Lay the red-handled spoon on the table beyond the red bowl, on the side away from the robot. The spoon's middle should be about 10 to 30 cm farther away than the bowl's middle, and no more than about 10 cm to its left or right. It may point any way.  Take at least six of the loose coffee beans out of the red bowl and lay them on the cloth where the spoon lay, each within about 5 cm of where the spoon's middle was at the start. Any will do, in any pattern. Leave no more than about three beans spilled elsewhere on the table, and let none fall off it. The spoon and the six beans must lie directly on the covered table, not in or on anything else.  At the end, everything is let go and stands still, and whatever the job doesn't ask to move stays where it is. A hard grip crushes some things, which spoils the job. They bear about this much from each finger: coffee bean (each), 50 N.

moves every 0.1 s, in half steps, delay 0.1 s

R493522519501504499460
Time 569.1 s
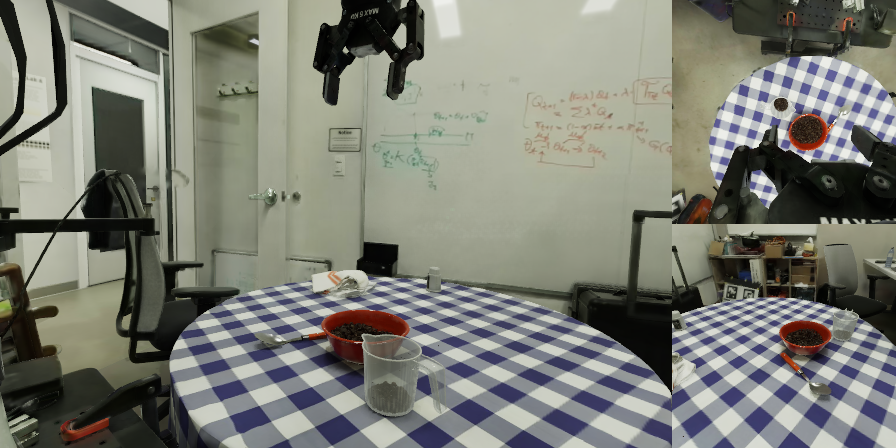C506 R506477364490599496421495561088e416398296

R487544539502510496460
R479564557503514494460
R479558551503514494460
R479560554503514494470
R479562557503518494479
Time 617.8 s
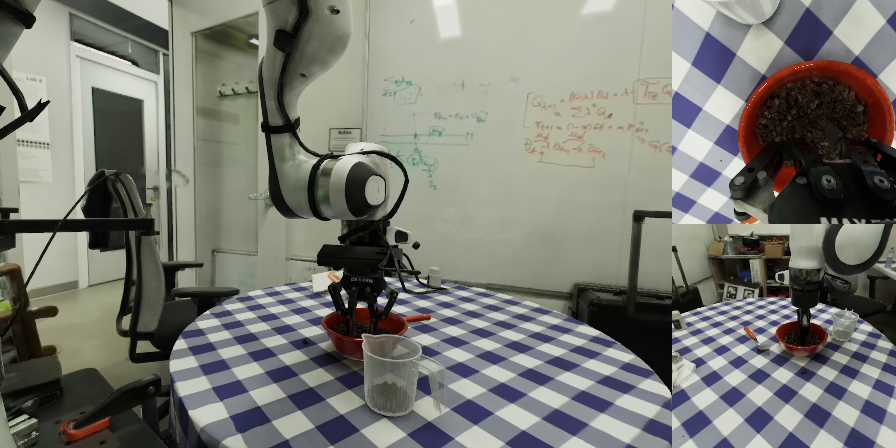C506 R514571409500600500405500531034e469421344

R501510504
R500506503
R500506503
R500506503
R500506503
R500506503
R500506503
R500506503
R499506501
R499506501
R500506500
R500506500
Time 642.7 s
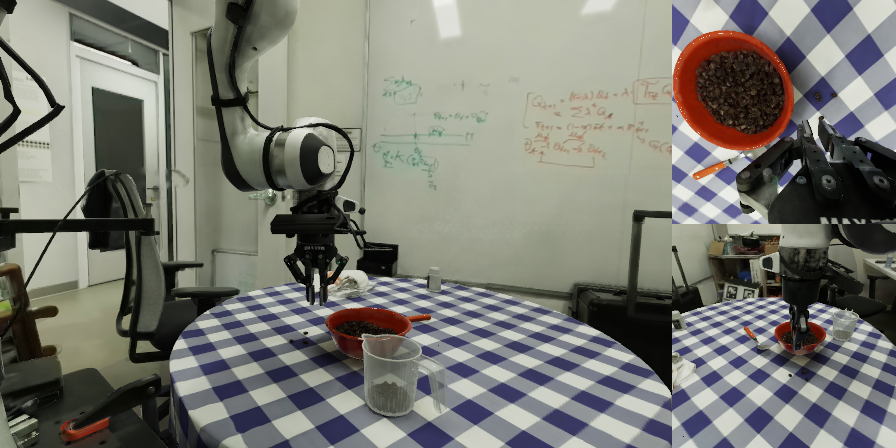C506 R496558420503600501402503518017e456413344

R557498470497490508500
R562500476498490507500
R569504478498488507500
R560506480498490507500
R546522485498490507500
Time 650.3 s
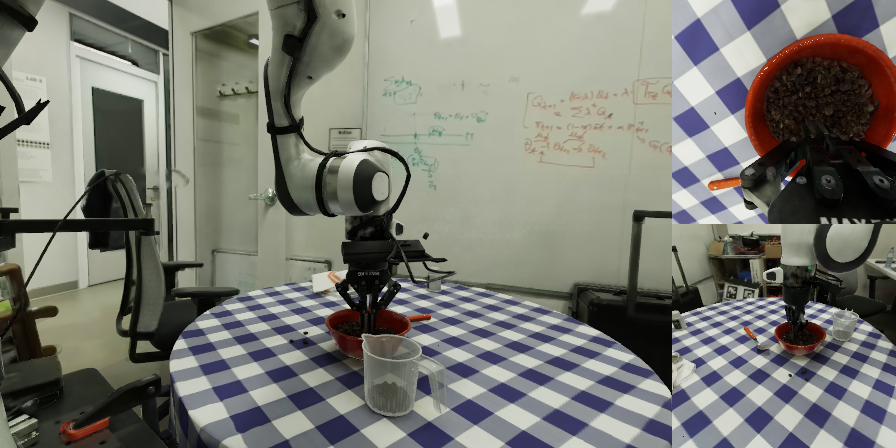C506 R517568415502600501400502495007e469422344

R485470492
R490478492
R496488496
R500496497
hold
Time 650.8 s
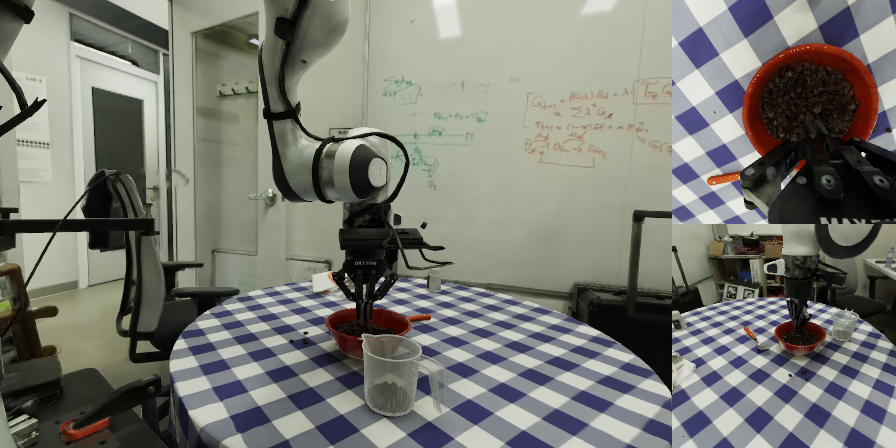C506 R515563413500600499400500493007e467419342

R503506503
R503504503
R503504506
R503504506
R503504506
R503504506
R503504506
R503504506
R475478514
R448450523
R422450530
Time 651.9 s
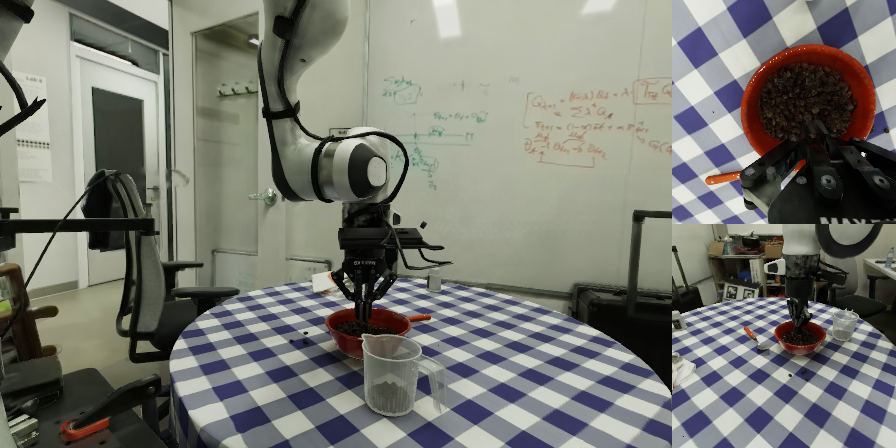C506 R513563415499600500400499493007e466418342

R407456525
R397470518
R395480512497506497494
R396486513497506497494
R402486513499506496494
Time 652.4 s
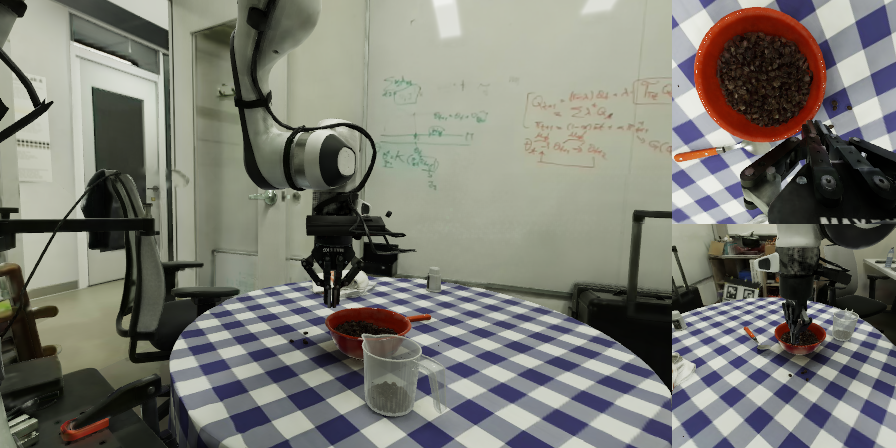C506 R498559421498600500400498491007e461415343

R410504514500506494494
R417522513502506496494
R440526508503506494494
R470540500502504493494
R496550496502504493494
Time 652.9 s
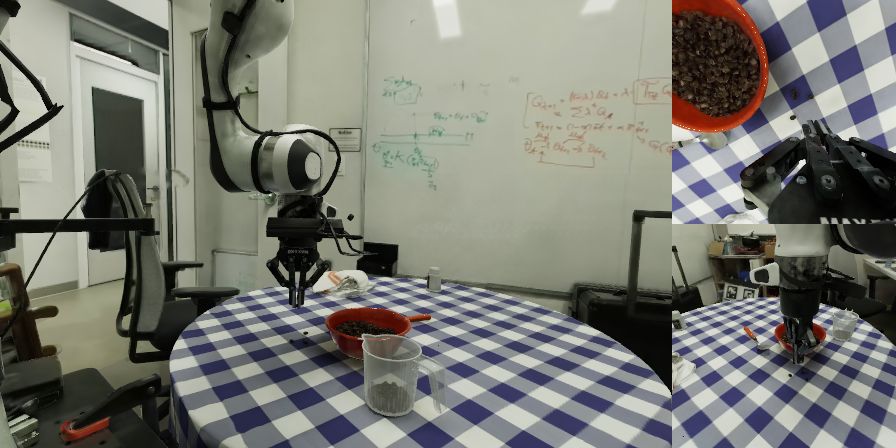C506 R480562425497600499400497492007e456415347

R510554493502504493494
R513554496503504494494
R511542501503504494494
R508534503502502493494
R511526506502502493494
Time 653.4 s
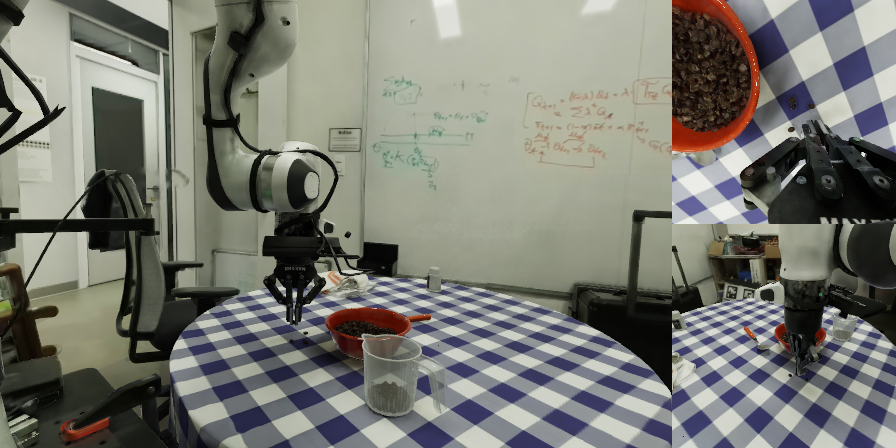C506 R481570423497600499400497492007e459418350

R511522509502502493494
R511518509502504493494
R511518509502504493494
R511520509502502493494
R509518510502502493494
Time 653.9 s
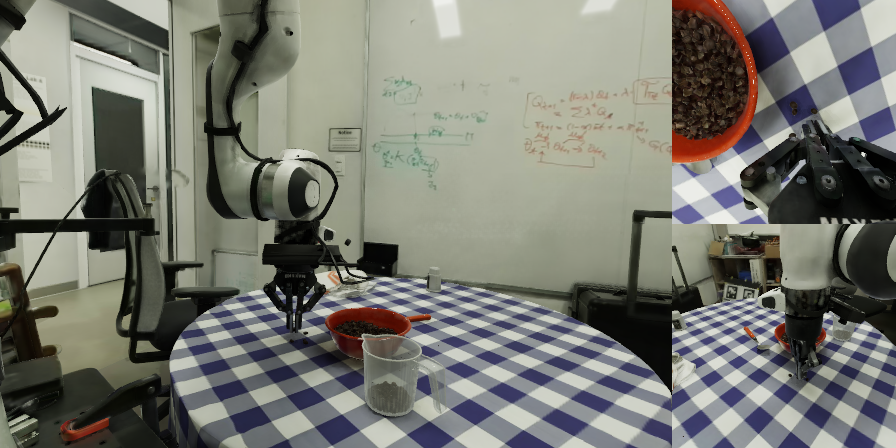C506 R481573423497600499400497492007e460420352

R509518510503502494494
R509512510503502494514
R509508510502502493509
R511506509502502493508
R511504509502502493500
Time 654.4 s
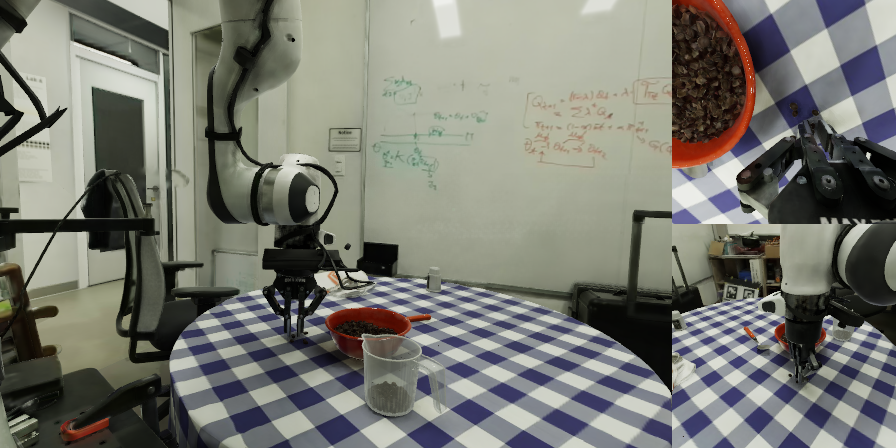C506 R481574423497600499400497492016e460421353

R510504508502504493500
R507504507
R504504504
R503502503
hold
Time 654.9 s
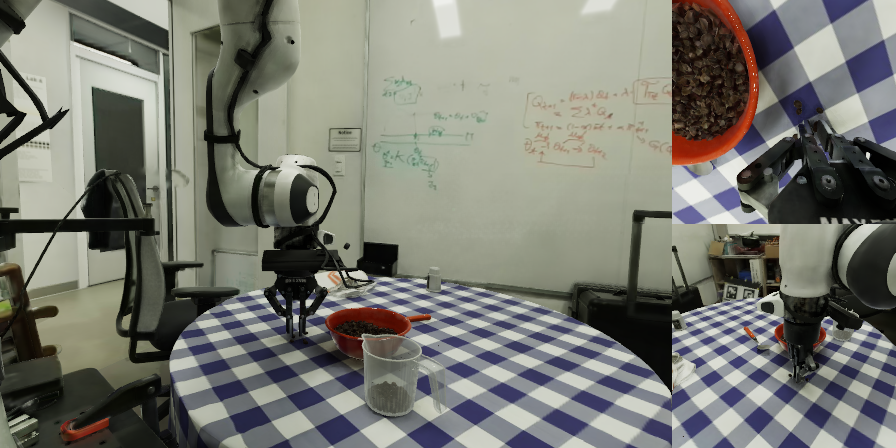C506 R482575424500600500400500494015e459421354

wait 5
R494458500
R490416504
R484376503499498501540
R480344496497500503540
R479330486497498503540
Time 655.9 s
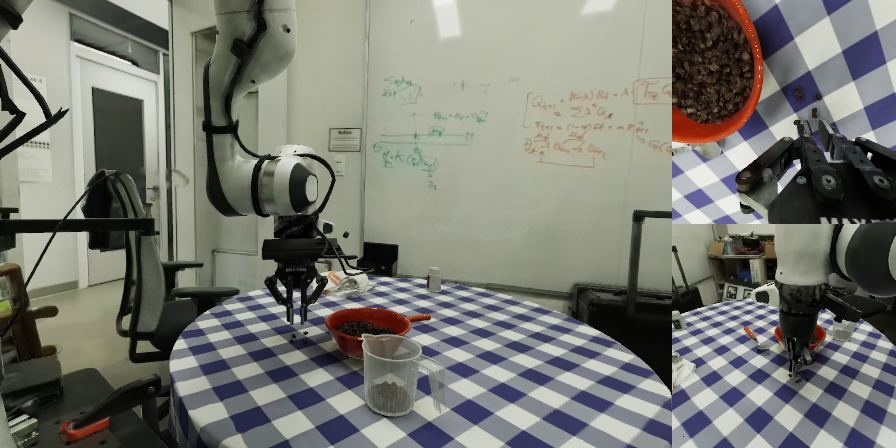C506 R482565428501600501400501495027e456417350

R477330478497496503540
R479378468497496503540
R481426464496496504540
R482470462496496504536
R483492464494496505527
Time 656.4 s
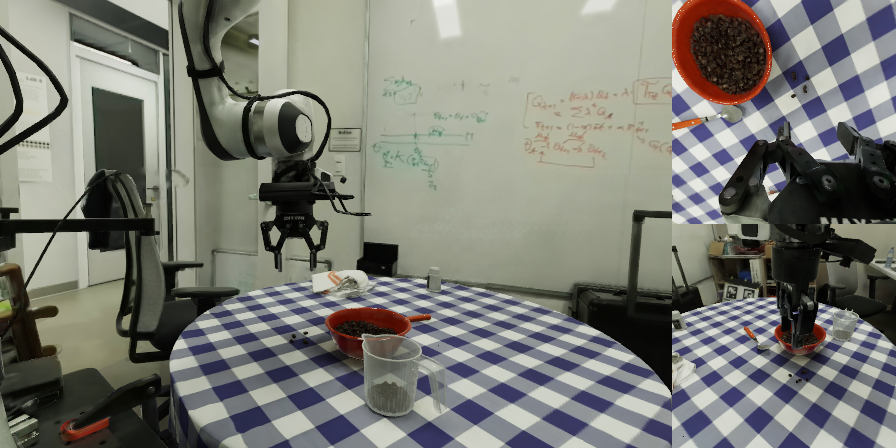C506 R481543429503600502400503495070e447407340

R484498471495496507518
R486496475497496506510
R490492480498496504500
R492490485
R495490491
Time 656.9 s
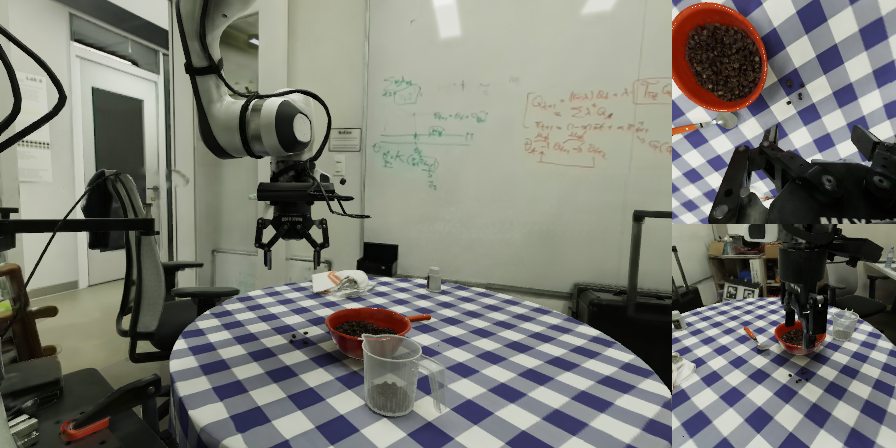C506 R480544426500600500400500494088e447407339

R497492497
hold
hold
hold
R501504501
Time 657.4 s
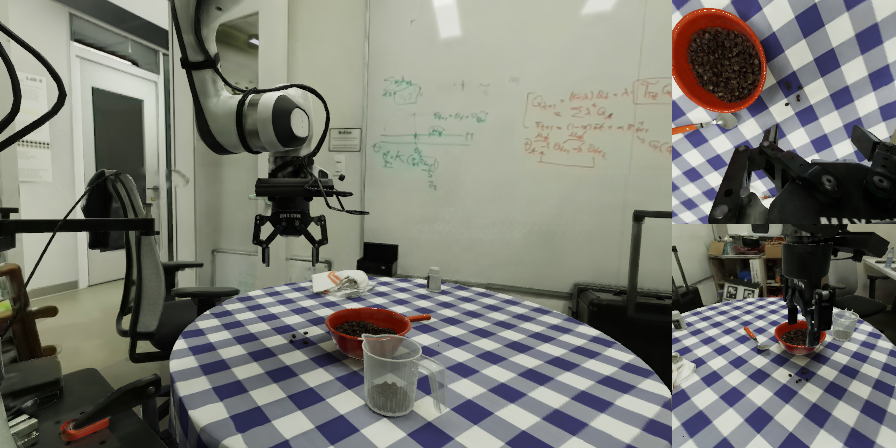C506 R479543425500600500400500493088e445406338

R501504501
R503504503
R503504503
R503504503
R503504503
R503504503
R501504504
R501504504
R501502504
R501502504
R501500504
R503500506
R503500506
R503500506
R501500504
hold
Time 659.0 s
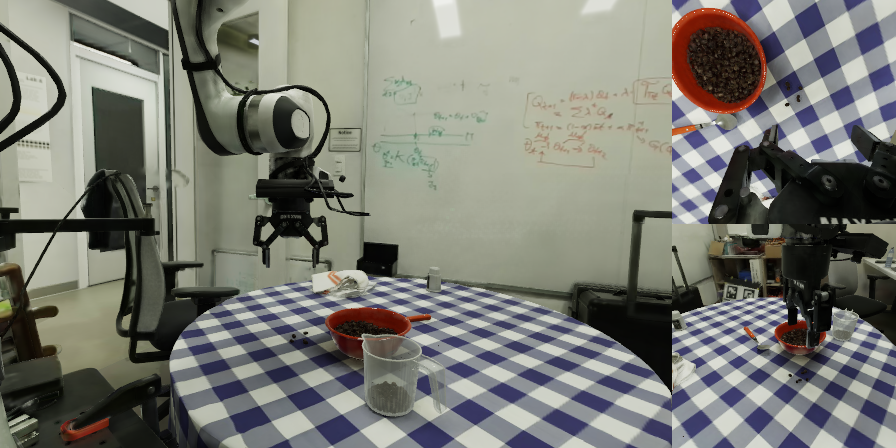C506 R479543425500600500400500493088e446406338

done
